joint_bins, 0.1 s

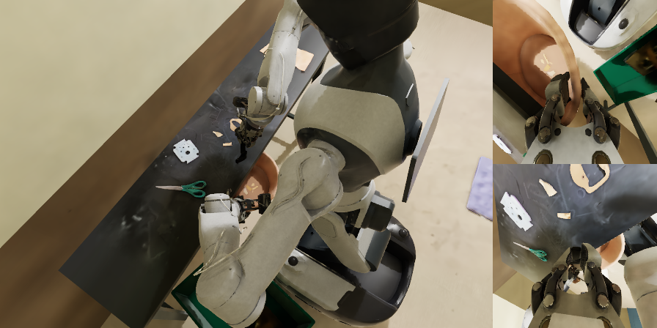R joints 23 -87 -19 -112 161 16 -68, 288 76 79, 29 11 -95, -72 -63 -29, 16. L joints 27 -4 13 -123 129 -30 27, 167 244 -61, -12 -48 -87, -56 75 -34, 15. Camera -25 559 996, 25 -40 -88, -85 -53 0

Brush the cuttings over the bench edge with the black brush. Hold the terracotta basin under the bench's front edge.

128 136 124 134 120 138 135 0 128 128 128 128 128 128 128 0
